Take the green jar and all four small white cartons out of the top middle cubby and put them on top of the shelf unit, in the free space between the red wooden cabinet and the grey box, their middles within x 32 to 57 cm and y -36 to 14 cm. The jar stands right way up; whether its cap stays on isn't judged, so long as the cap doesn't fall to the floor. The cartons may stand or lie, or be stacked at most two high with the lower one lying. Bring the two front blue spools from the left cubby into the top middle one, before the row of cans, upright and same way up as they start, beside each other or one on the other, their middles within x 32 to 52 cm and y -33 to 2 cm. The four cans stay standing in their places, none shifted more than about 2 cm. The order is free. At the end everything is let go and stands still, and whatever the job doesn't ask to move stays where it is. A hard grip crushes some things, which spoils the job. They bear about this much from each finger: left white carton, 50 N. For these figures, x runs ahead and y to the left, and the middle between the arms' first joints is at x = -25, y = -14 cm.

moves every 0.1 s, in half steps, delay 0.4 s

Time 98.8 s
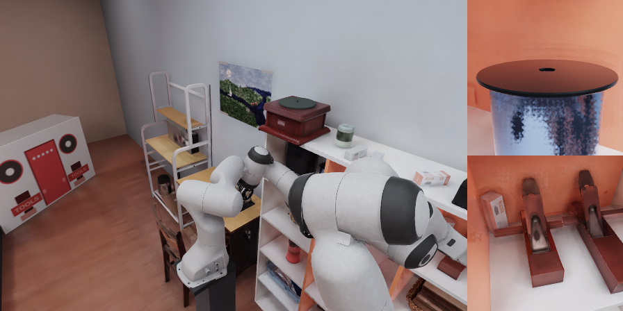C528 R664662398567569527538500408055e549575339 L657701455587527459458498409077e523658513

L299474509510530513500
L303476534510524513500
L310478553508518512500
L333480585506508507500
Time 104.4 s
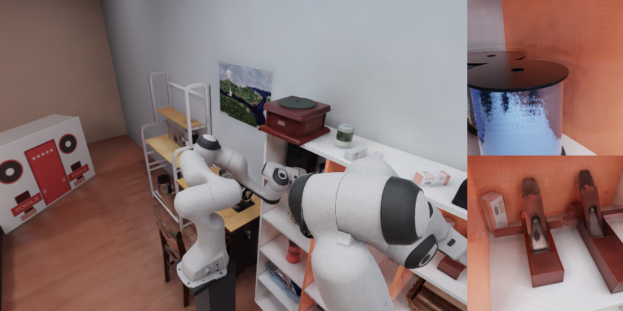C528 R664662398567569527538500408055e549575339 L611700538595531494493500400077e465651526

L545506522496494494500
L542506519496494494500
L541504516494494493500
L540504513494496493500
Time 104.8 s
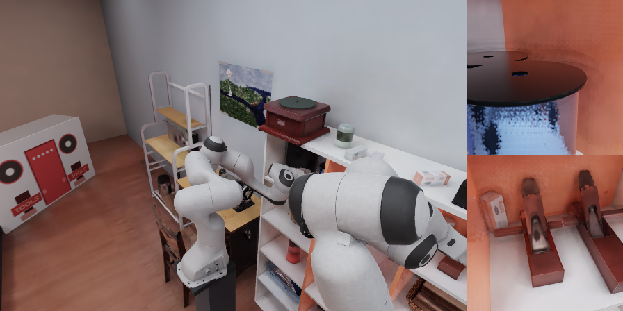C528 R664662398567569527538500408055e549575339 L619701539595530494494501400077e472653527

L539504511494496493500
L533506508494496493500
L531506505492496494500
L524506504492496494500
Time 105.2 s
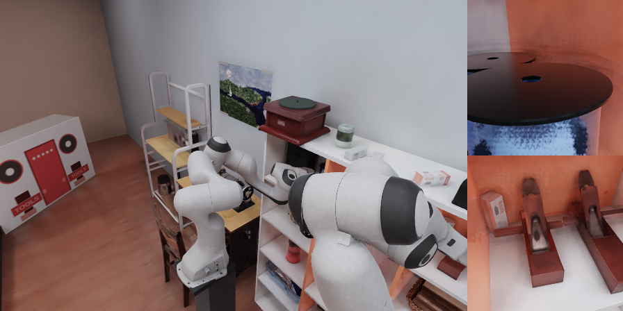C528 R664662398567569527538500408055e549575339 L623702541595531495494502400077e476654527

L521506503492496494500
L518504504493496492500
L518504504493496492500
L516504503494496493495
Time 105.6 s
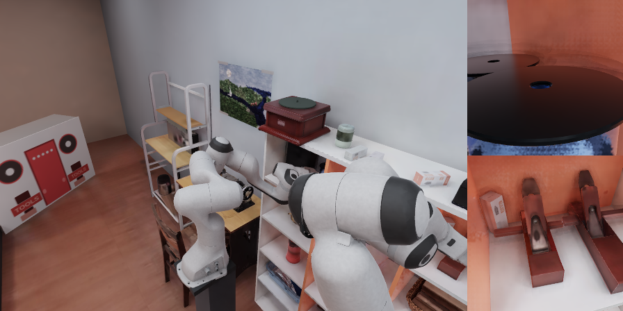C528 R664662398567569527538500408055e549575339 L625702542595531496495503400077e479654527

L516504503494496495495
L514506504494496495490
L512506503495498496490
L508506501497498497495
L504506502500500500495
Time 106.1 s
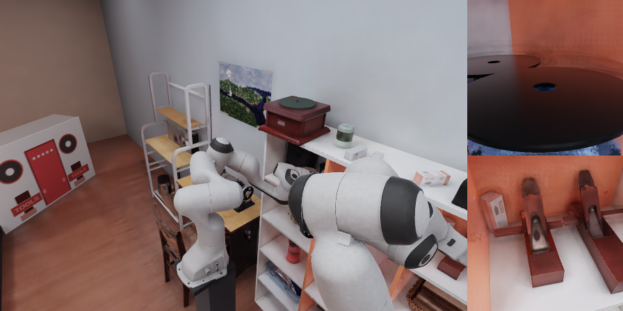C528 R664662398567569527538500408055e549575339 L626701542595530496495502400074e479655527

L493500497502500501495
L485494495502500501505
L468480488
L453468483
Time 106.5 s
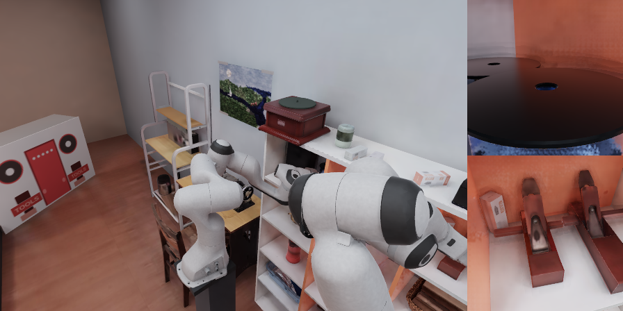C528 R664662398567569527538500408055e549575339 L628701542596527496496499400073e480658527

L453468483
L456470485
L466474487
L473478488
L479482488505502504500
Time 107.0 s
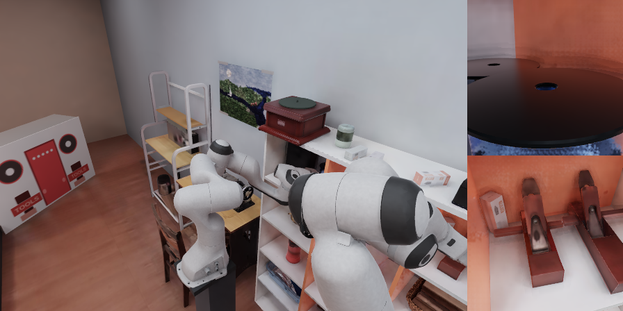C528 R664662398567569527538500408055e549575339 L627701542596527496497498400073e479658527

L485486489505502504500
L493492492505502504500
hold
L500506500
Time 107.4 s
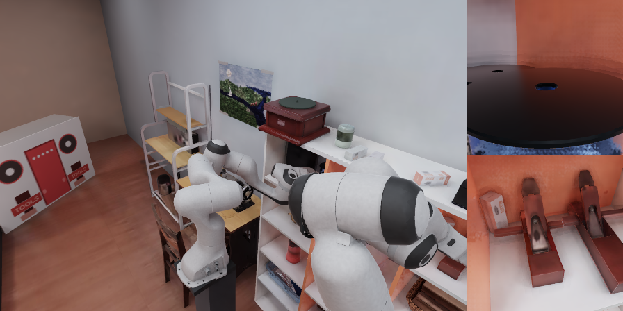C528 R664662398567569527538500408055e549575339 L623698541597526497497498400073e475657527

L501508503
L503508503
L505506502
L505502502
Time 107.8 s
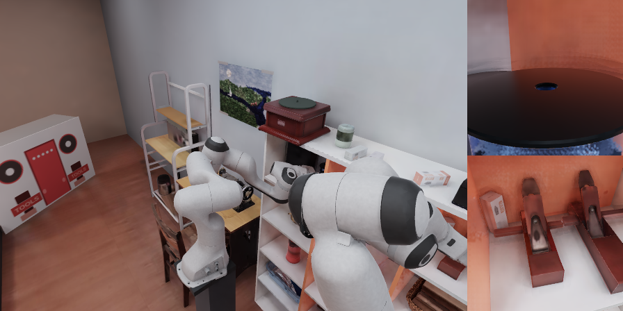C528 R664662398567569527538500408055e549575339 L622696540596527496496500400073e474654527

L508500501
L508500501
L508500501
L507500503
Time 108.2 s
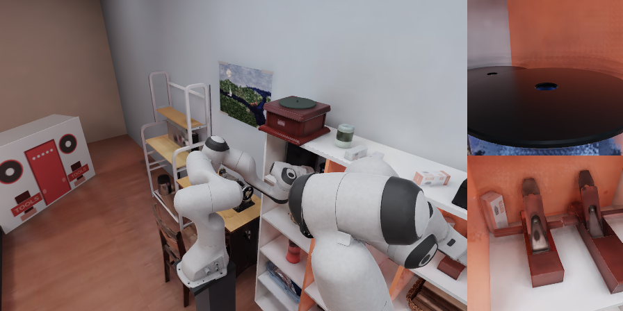C528 R664662398567569527538500408055e549575339 L621697540596528496496500400073e474653527

L505500504
L505500504
L503500503
hold
hold
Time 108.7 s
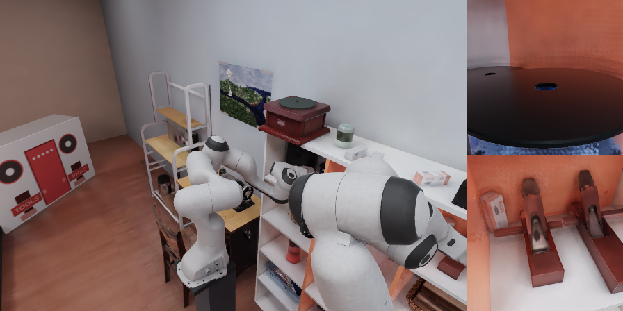C528 R664662398567569527538500408055e549575339 L622697540596528496496500400073e474653527

hold
hold
L480498495498502499500
L460494491
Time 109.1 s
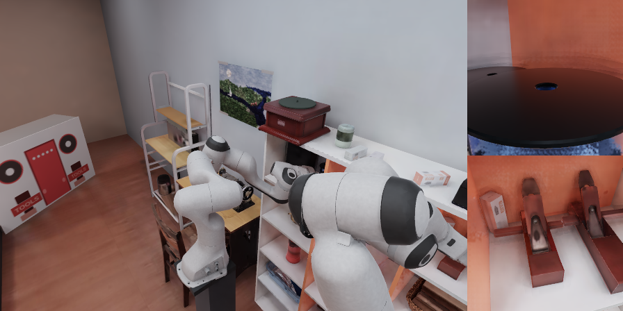C528 R664662398567569527538500408055e549575339 L622697540596528497496501400073e474653527

L435490484498506499500
L412488476498508499500
L386486462498512499500
L369484450500516500500
L350482433500518500500
L336484420502522501500
L327486407503524503500
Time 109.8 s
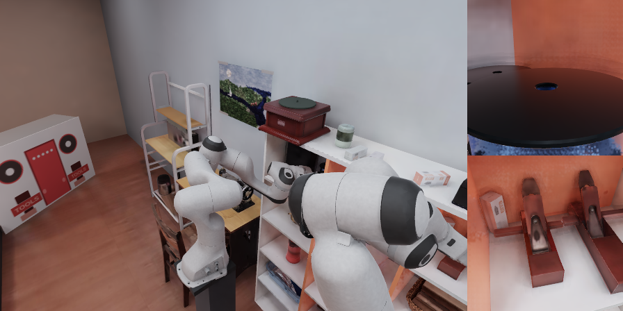C528 R664662398567569527538500408055e549575339 L616697540596528496496500400073e468653527

L321488400505524504500
L325492387504526506500
L333498373503528508500
L381502350505530509500
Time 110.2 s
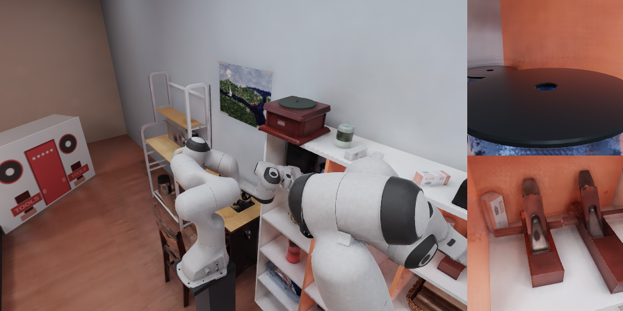C528 R664662398567569527538500408055e549575339 L598694535596525490491498400073e449653521

L426506333504530511500
L490512322504530511500
L537516319504530511500
L569520325504528511500
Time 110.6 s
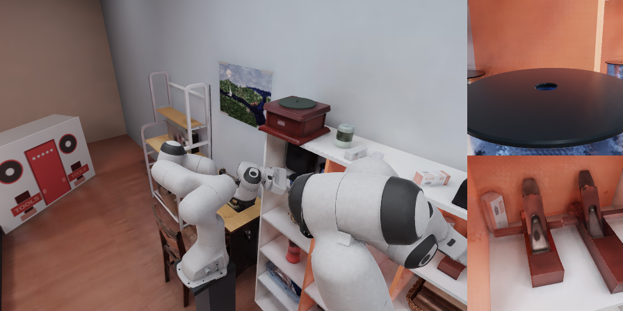C528 R664662398567569527538500408055e549575339 L576690522595523481480499402073e426652509

L588522333504526511500
L594524338504524511500
L592526344503524512500
L590528352503522512500
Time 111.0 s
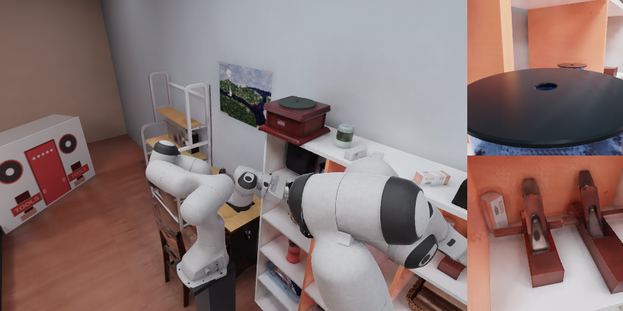C528 R664662398567569527538500408055e549575339 L574688500592523469468500405073e423649506

L589528360503520512500
L590528367503520512500
L592524368503520512500
L607522388504516511500e700470493
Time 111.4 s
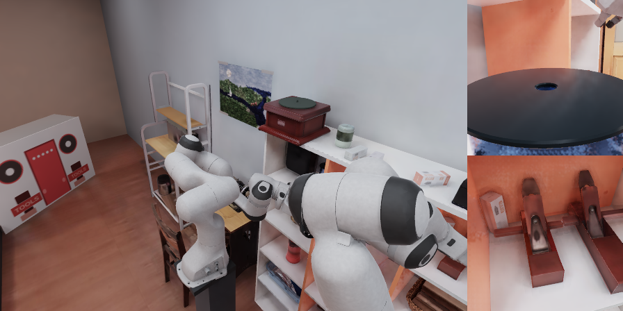C528 R664662398567569527538500408055e549575339 L589688475588522458457501410073e448649521

L622520408505510509500
L633524472505498509500
L638526529505486509500
L631526589503476508500
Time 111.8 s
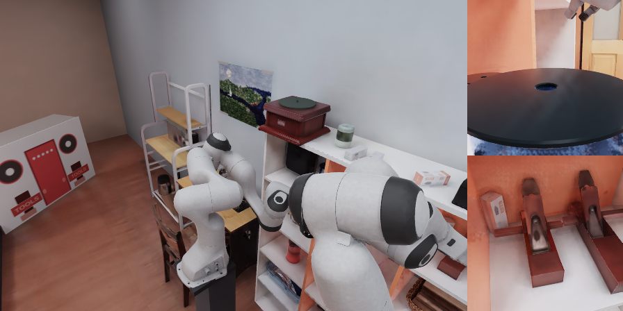C528 R664662398567569527538500408055e549575339 L604690453583524449448500415073e478648527

L620526624501470507500
L602526625502470505500
L591526611499472506500
L579530579498478505500
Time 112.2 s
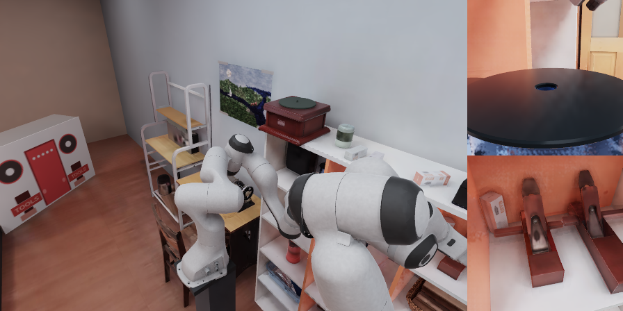C528 R664662398567569527538500408055e549575339 L624692446583525450448500415073e502648523

L572534559498480505500
L554536535498486504500
L539538522498490504500
L522540514498494504500
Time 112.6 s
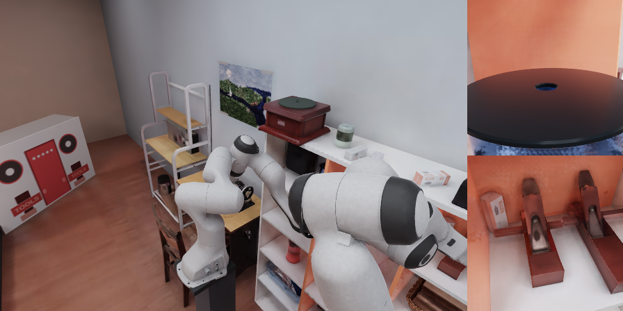C528 R664662398567569527538500408055e549575339 L640694465589526464462502407073e509649521

L512538512
L507528510
L503518508
L502510505
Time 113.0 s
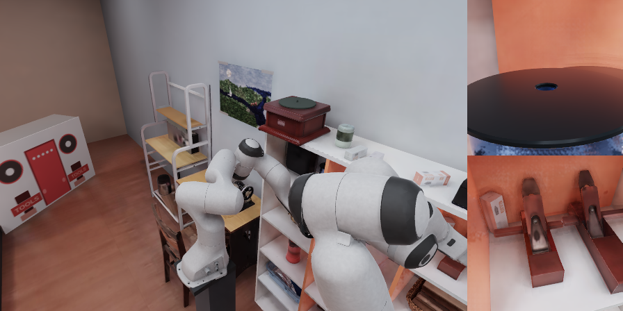C528 R664662398567569527538500408055e549575339 L648697471591527470468501405073e513652519

L501506503
L501506503
L499506502
L499506502
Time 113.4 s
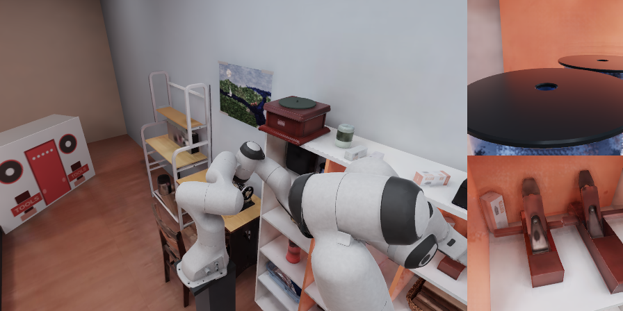C528 R664662398567569527538500408055e549575339 L649701472592527471470498405073e514655519

L499506502
L499504502
L499504502e503490499
L499504502
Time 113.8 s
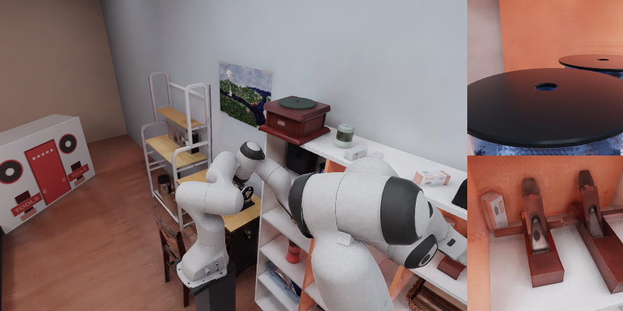C528 R664662398567569527538500408055e549575339 L649701472592527471470500405073e514655518

L499504502
L499504502
L499504502499500502514
L499504502499500502505
L499504502499500502505
hold
L499490497
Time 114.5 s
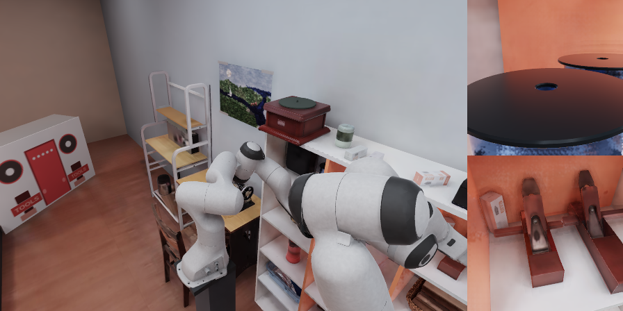C528 R664662398567569527538500408055e549575339 L649701472592527471470500405073e515656518

L499488497
L494490499
L487492501
L473496506
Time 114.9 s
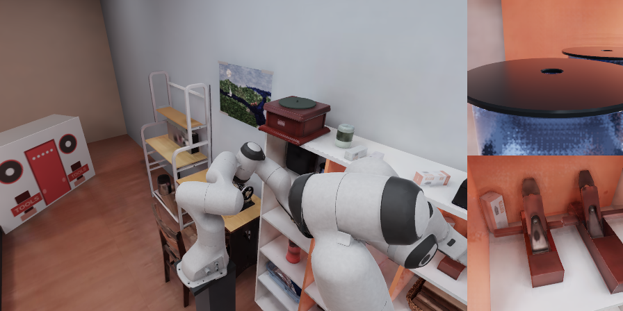C528 R664662398567569527538500408055e549575339 L649703473592528471470499405077e515656518

L459498508
L444498512
L432498515
L417492504
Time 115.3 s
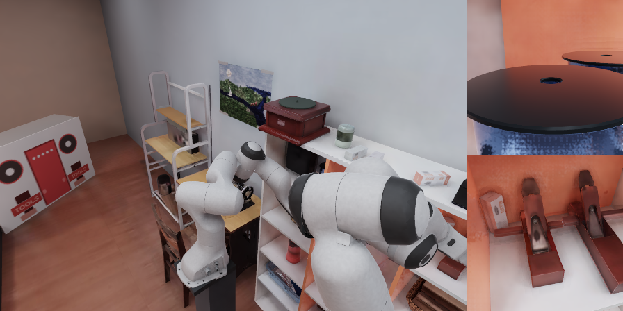C528 R664662398567569527538500408055e549575339 L649702473592527471470500405077e515655519

L403486492
L407476463501512503500
L414468437504524506500
L424460424507532510500e461416509
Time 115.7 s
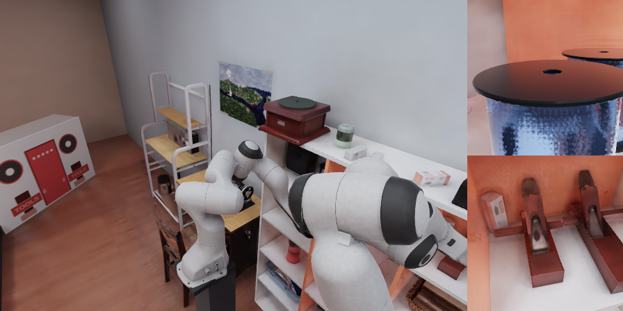C528 R664662398567569527538500408055e549575339 L645702475592528471470500405077e511654520

L430456421508538512500
L434452422508538512500
L433452424510538513500
L445464447507528510500
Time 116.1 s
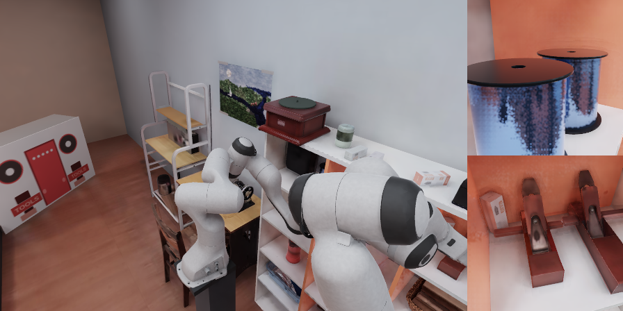C528 R664662398567569527538500408055e549575339 L635701470589529466464499407077e504650523

L458478470504516506500
L470488489501506503500
L478492495
L483492494
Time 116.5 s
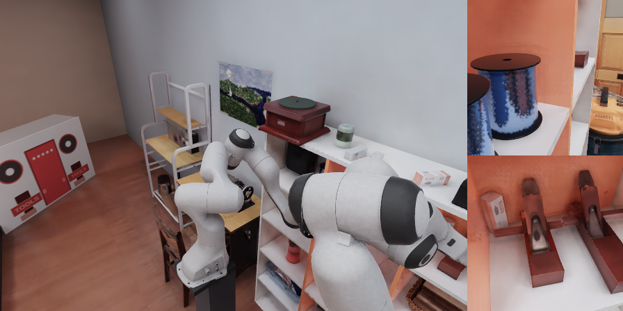C528 R664662398567569527538500408055e549575339 L628695458579535451447500415077e502640523

L483492494
L486492498
L490492498
L496494500
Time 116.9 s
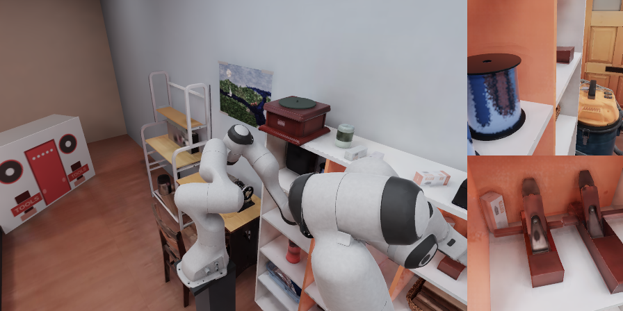C528 R664662398567569527538500408055e549575339 L626694456577538448444500417077e500634522

hold
hold
L505502498
L505502498
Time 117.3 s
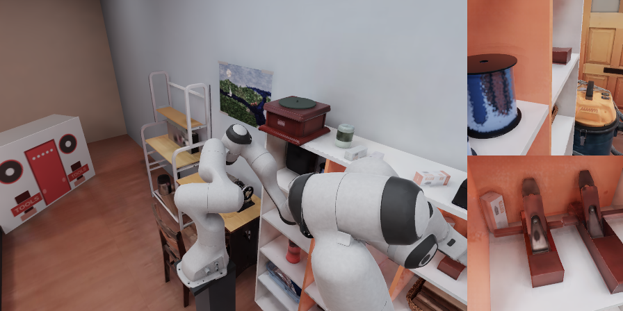C528 R664662398567569527538500408055e549575339 L624693456576538448444499417077e499634523

L503502497
L503502497
L503502497
L503500497
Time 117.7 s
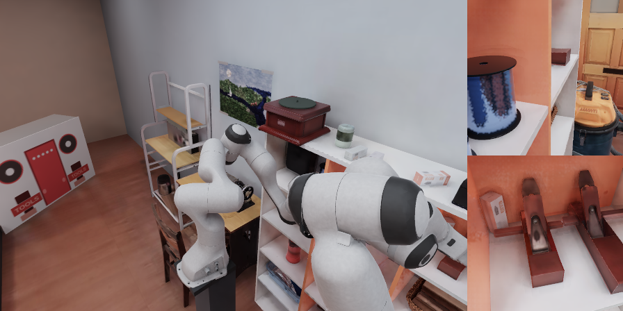C528 R664662398567569527538500408055e549575339 L623693456576538448443500418077e498634523

L503500497
L503500497
L503500497
L504500500
hold
L504500502
L503500503
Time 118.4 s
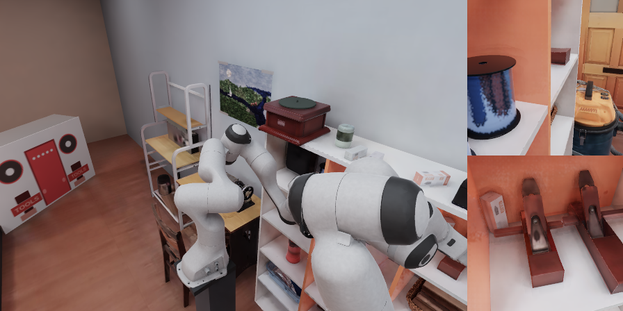C528 R664662398567569527538500408055e549575339 L623693455576538447443500418077e498634523

L503500503
L503500503
L503500503
hold
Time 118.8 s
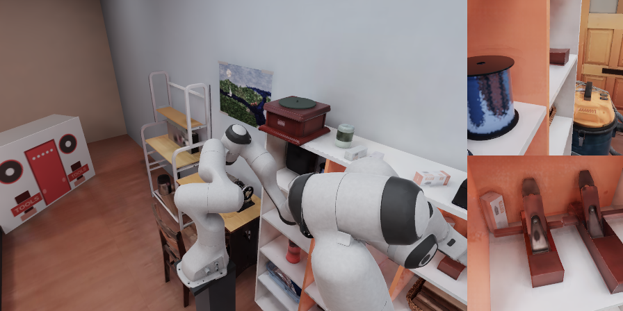C528 R664662398567569527538500408055e549575339 L623693455576538447443499418077e498635523

hold
hold
hold
Re502500501
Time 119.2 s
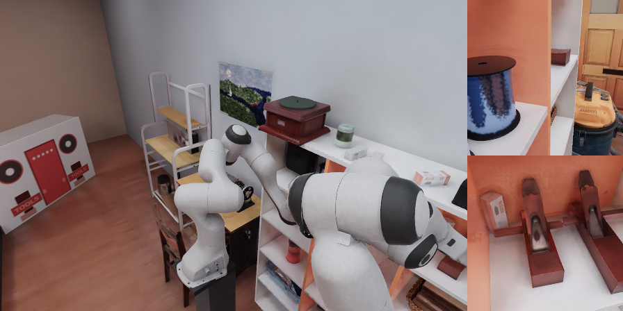C528 R664662398567569527538500408055e549575339 L624693455576537447443499418077e498635523

R499506502497498501500e505498502
R500514504493494501500e511498505
R501524507489490504500e521496507
R500538509484486506500e533494510
R501550512479480508500e545490511
R502562514475476511500e560488514
R502570516475472513500e573486513
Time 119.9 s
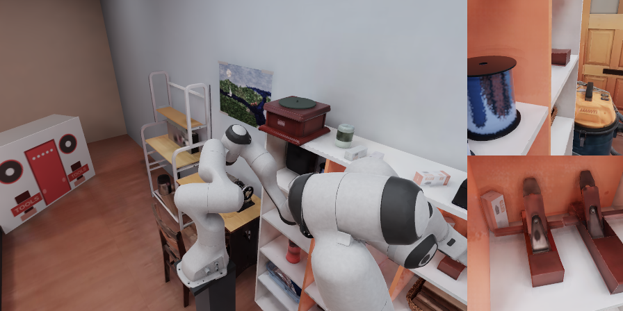C528 R663662398566570527539498408055e549575339 L624693455576537447443499418077e498635523

R501576518474470515500e584486509
R497580521473466516500e592486506
R494582519474464519500e598486502
R489584519476464520500e602488497
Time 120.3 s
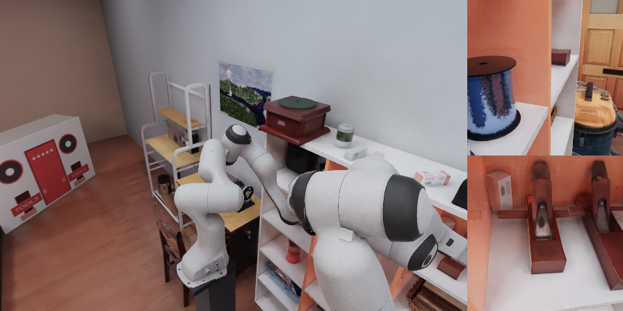C528 R663667399563574525547489412055e552574340 L624693455576537447443499418077e498635523

R482584520476458520500e604490492
R479582517476456520500e608492485
R476578515478452519500e609494476
R475572513478450519500e612498469
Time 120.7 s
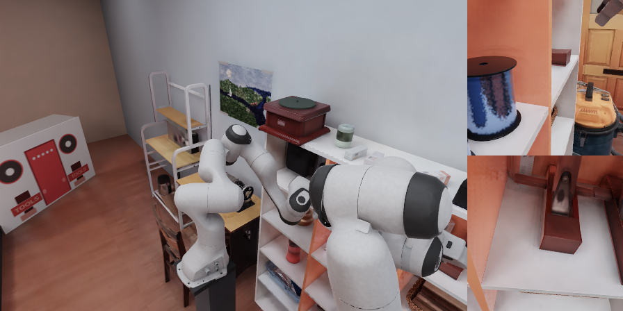C528 R662677400555580522562479425055e561573342 L624693455576537447444500417077e498635523

R471566511481448518500e612500460
R470560508484446517500e613504452
R471554507487444514500e613506443
R472548503489444510500e612510436
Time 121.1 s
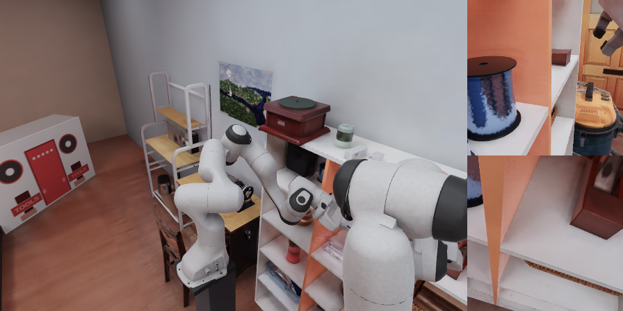C528 R658688401545587521578474444055e572572341 L624693455576537447444500417077e499635523

R473540501490442509500e608514430
R480528500495446506500e604518419
R485516500499446502500e596520412
R489508500501446498500e588524406
